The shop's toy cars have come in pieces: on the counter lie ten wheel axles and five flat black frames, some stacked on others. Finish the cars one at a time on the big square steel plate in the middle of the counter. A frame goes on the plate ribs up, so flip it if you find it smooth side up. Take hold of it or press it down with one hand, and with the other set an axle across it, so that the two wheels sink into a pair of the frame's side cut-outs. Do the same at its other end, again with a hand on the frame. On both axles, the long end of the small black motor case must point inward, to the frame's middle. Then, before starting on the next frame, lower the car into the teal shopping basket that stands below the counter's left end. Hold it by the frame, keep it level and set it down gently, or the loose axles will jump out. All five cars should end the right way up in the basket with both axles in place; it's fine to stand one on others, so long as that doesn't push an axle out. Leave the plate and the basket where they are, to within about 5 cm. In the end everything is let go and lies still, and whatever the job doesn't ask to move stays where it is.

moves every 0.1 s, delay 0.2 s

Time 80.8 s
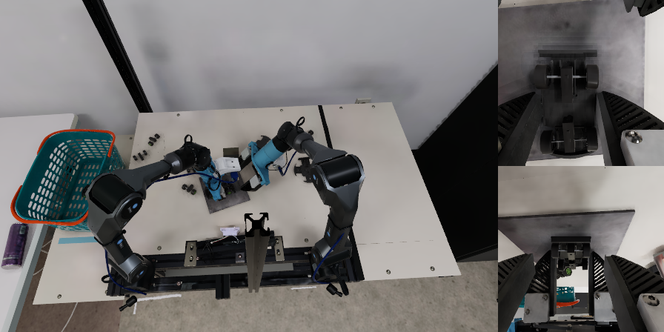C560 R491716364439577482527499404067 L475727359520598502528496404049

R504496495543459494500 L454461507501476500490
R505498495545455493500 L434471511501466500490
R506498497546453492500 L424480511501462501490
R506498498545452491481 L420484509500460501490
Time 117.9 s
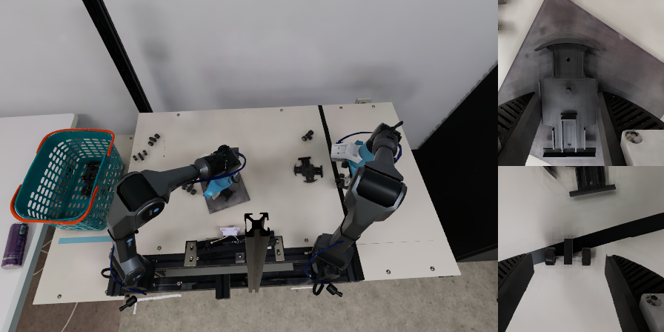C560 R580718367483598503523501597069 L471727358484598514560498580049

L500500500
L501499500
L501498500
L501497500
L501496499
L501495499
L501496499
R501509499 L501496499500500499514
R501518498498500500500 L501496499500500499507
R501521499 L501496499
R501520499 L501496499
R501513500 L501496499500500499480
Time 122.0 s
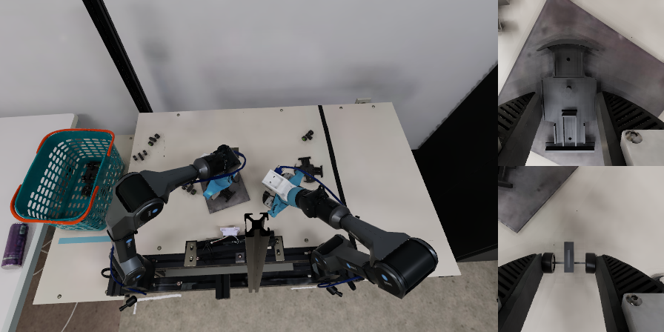C560 R513714353457574552559479578050 L471726358485598515560498580049

R424491483503494530490
R438496495504495519490
R454502512504499512490
R471505518504501507490
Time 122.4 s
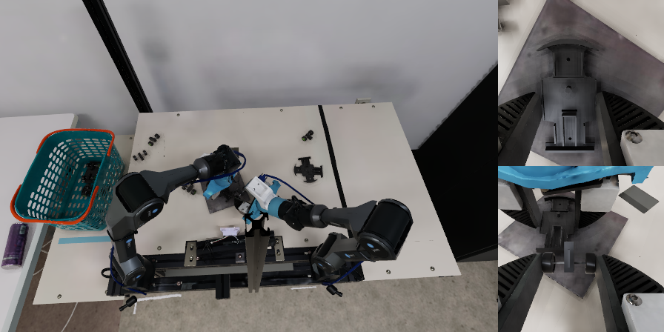C560 R489714348435557550560499580050 L471726358485598515560498580049

R480505515504500505490
R488500508504500504490
R492495504504499504490
R494492503504499503490
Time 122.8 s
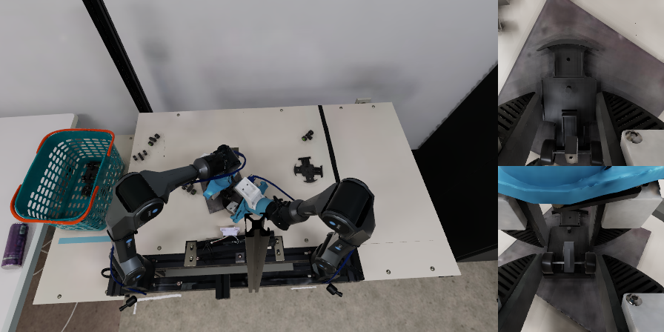C560 R481719351433554551561501579050 L471726358485598515560498580049

R495491503503499503490
R495491502503499503490
R495492501503499503490
R495492501503499503490
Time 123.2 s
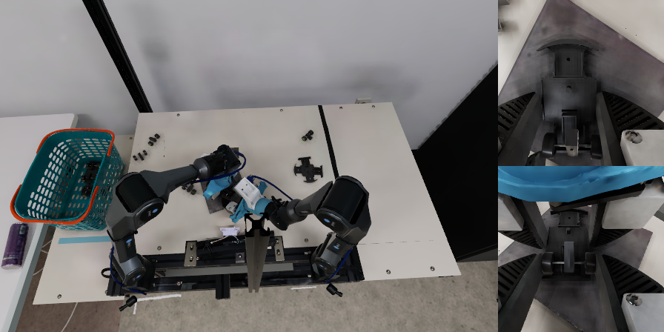C560 R480720352433553552562501579050 L471726358485598515560498580049

R495492501503499503490
R496492502503499503490
R496492502503499503490
R496492502503499503490
R495492501503498502490
R495491501503498502490
R495491501503498502490
R496492501503499502490
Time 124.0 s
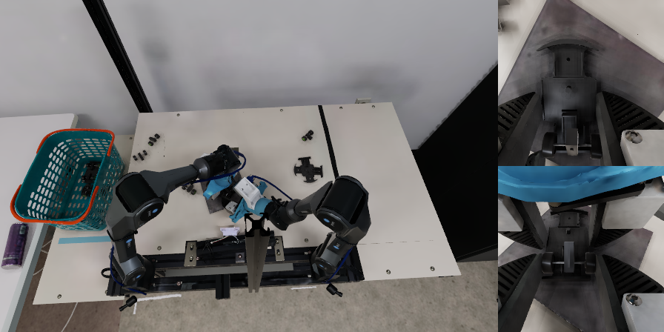C560 R480720352433553552562502579050 L471726358485598515560498580049

R496492501503499502490
R496492501503499502490
R496492501503499502490
R496492501503499502490
R497492501503499502490
R497492502503499502490
R497492502503499502490
R497492501503499502490
R496492501503499502490
R496492501503499502490
R497495501502498503490
R498498500502498503490
R497499499502497503490
R498500499502498502490
R499501499502498502490
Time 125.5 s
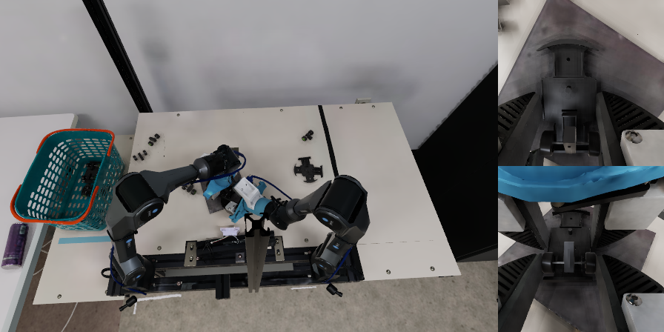C560 R480720352432553551561502579050 L471726358485598515560498580049

R499501500503499502490
R500501499502499501490
R501501498
R501501497
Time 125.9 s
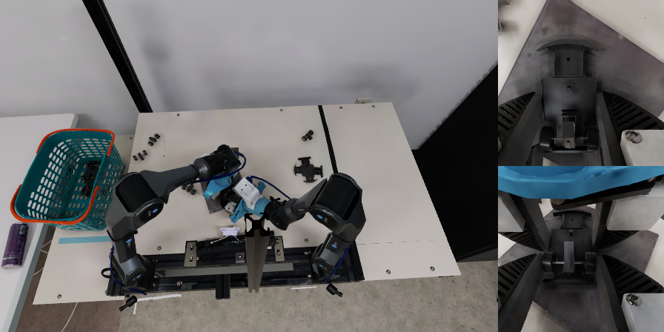C560 R479721352431551551560503580050 L471726358485598515560498580049

R501501497
R502501498
R502501498
R501501498
R502501497
R502501497
R501501498
R501501498
R502501497
R502501497
R501501498
R501501497
R502501497
R502501497
R502501498
R501501498
R501501497
R502501497
R502501497
R502501498
R501501497
R501501497
R502501498501499500518
R502501498501499500518
R501500498501499500513
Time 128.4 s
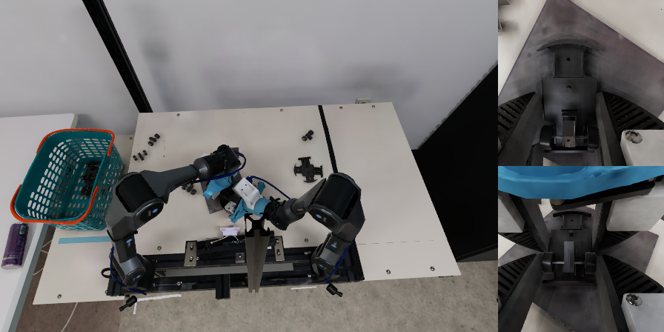C560 R479721352431551551560503580052 L471726358485598515560498580049

R501499498
R501498498
R500498498
R500498498
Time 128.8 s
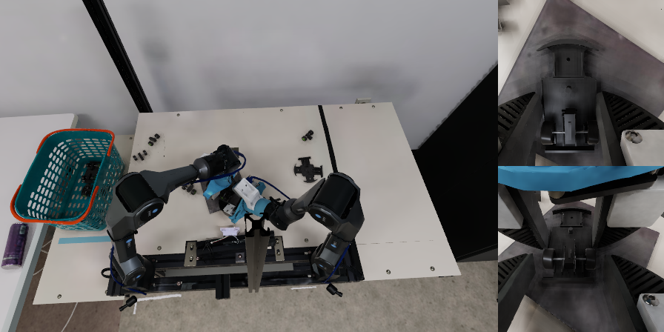C560 R479721352431552551560503580067 L471726358485598515560498580049

R500498498
R501498499
R509487492
R516476486
R527470492500502497500 L500493500500509500490
R536472502498504492500 L501485500500517500490
R545484523496507483500 L501487500500537501490
R551494541496509476500 L500494500500552501490
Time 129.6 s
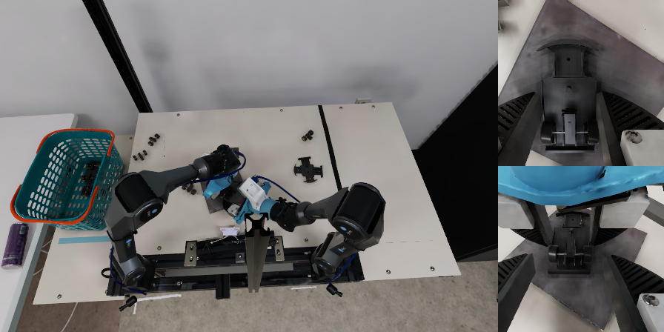C560 R485715350432553551561502579067 L472724358486598515563497577049

R550497554496507473500 L500501499501562501490
R550498558495506472500 L502504501501566501490
R549499560493504475500 L503504502501566500490
R549502559490503478500 L503503502501566500490
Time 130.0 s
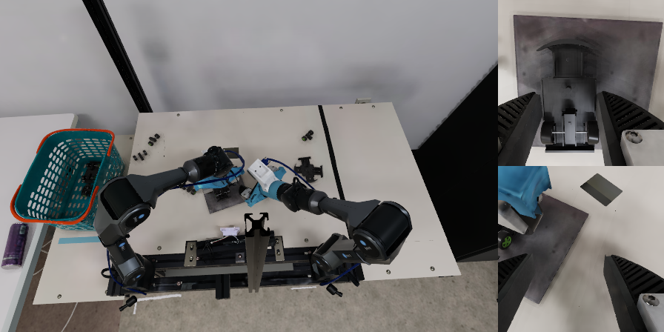C560 R500713363453570554569492572067 L472721358495598519595499532049

R549502557488502483500 L504503501501566499490
R549502556487502487500 L504503500501566499490
R551501554487501490500 L504502500501566499490
R552501552487500492500 L503502500501566499490
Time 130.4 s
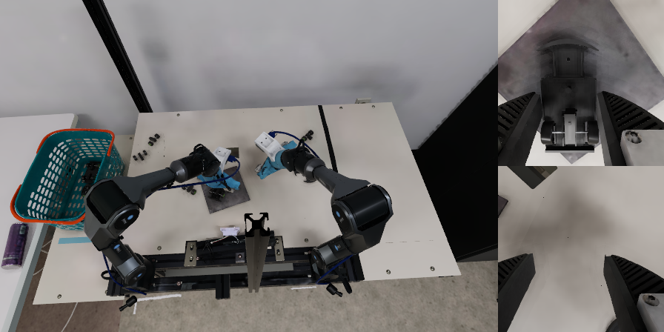C560 R515714384474585547570483569067 L473722359509598516592498460049

R556501549488500494500 L503506500501557499490
R558501546488499495500 L502510500501547500490
R561500542489499496500 L502511499500527500490
R563500539489499496500 L501509499499513500490
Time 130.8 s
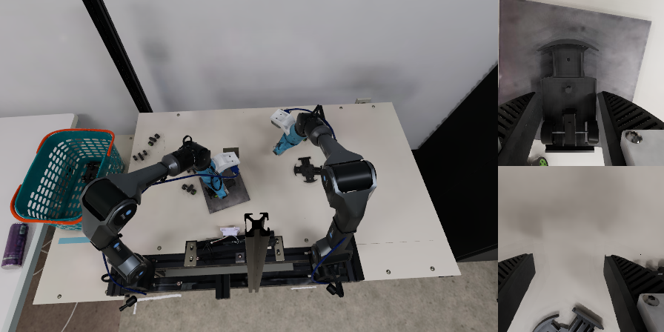C560 R532715403483593534570487570067 L475722358519598506544497410049

R552507529489499497500 L501506499499504500490
R540514520489499498500 L501505500
R522512508492498499500 L500505500
R511506502496498499500 L500505500
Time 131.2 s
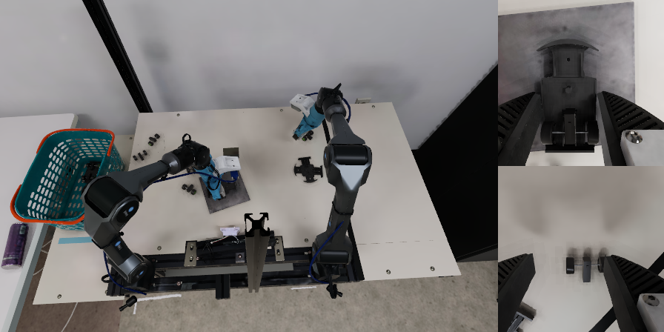C560 R550717416486597522571494570067 L475723358520598503527497404049

R505499500 L500505500
R504496501 L500505500
R504496502 L500505500
R504496502 L501504500
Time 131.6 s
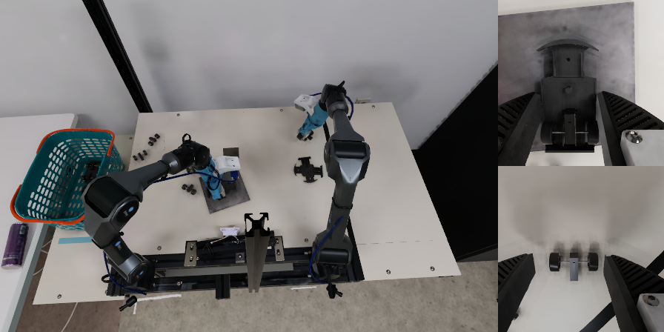C560 R553720417486598516570499571067 L475723358520598503527497404049

R504496502 L501503500
R504496501
R504497501
R504497501
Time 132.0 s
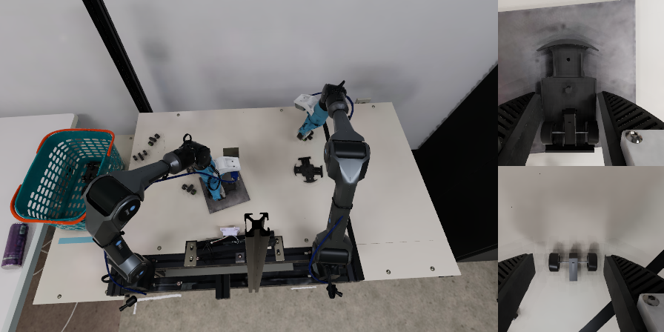C560 R553720418486598516570498571067 L475724358520598502528496404049

R504497501
R503497501
R504497501
R503497501
R503497501
R503497501
R503498500
R503498501
R503498501
R503498500
R503498500
R502498500
R502498500
R502498500
R502498500
R502498500 L500502500
R502498500 L500504500
R502498500 L500506500
L499507499
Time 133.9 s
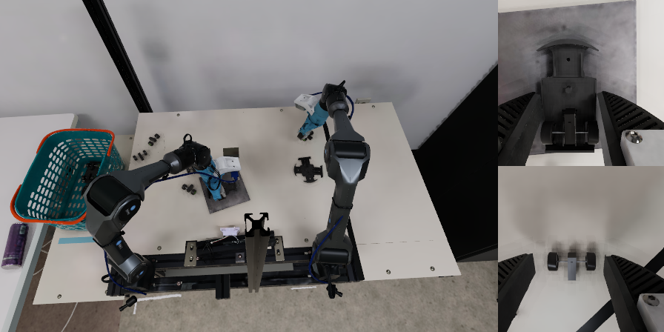C560 R554720418486598516570498572067 L475724358520598502528496404049

L498508498
L498509497
L497510496
L497510496
